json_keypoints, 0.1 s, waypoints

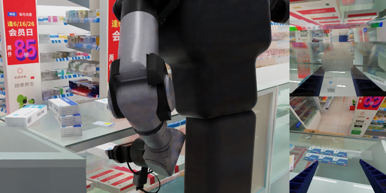R 345 -411 210, 77 32 -55, 39 -92 1, 103. L 213 193 -116, 95 9 -31, -10 100 -1, 60. Camera -759 676 297, 83 -51 -21, -53 -85 0
{"right": {"points": [253.0, -449.1, 276.1, 321.3, -354.1, 209.1, 369.4, -467.6, 210.6]}, "left": {"points": [99.6, 182.1, -79.0, 209.2, 232.7, -117.0, 217.1, 152.7, -115.8]}}

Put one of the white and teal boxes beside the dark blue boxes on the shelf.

{"right": {"points": [253.0, -449.1, 276.1, 321.3, -354.1, 209.1, 369.4, -467.7, 210.6]}, "left": {"points": [97.7, 182.0, -77.0, 207.6, 230.0, -114.5, 215.1, 155.9, -113.3]}}
